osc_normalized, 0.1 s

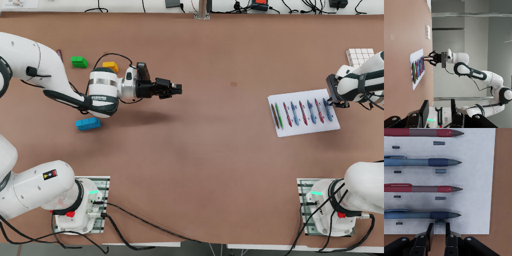R 438 -624 26, -1 0 -100, 99 13 -1, 22. L 412 107 195, -1 -100 0, 0 0 100, 36. Camera -38 56 1038, 32 0 -95, 0 -100 0

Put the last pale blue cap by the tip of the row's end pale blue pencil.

[0.000, 0.000, 0.059, 0.000, 0.000, 0.000, 0.44, 0.000, 0.000, 0.000, 0.000, 0.000, 0.000, 0.20]
